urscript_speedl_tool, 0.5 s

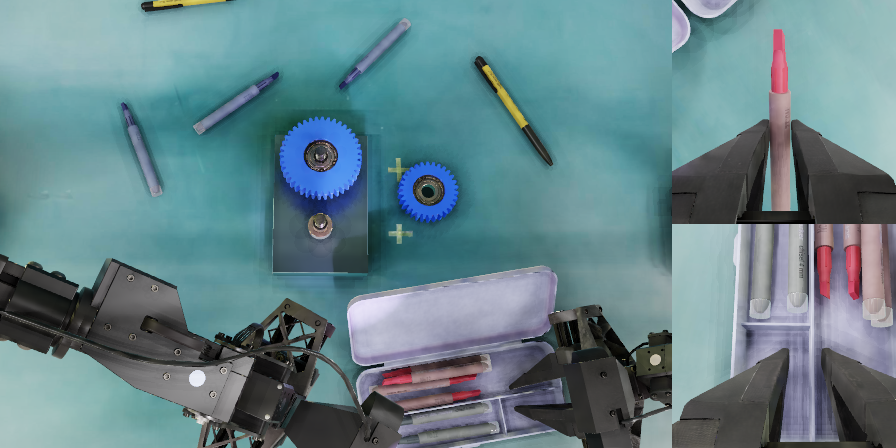R 209 787 -14, -67 73 -13, -18 1 98, 16. L -32 715 -12, 17 98 -7, -49 3 -87, 10. Camera 804, 2 98 21, 100 -2 0

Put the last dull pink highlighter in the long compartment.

speedl(in_tool([0.000, 0.000, 0.000, 0.00, 0.00, 0.00]), a=5) # right
rq_move(191) # right
speedl(in_tool([0.092, -0.049, 0.014, 0.11, -0.02, -0.44]), a=5) # left
rq_move(255) # left
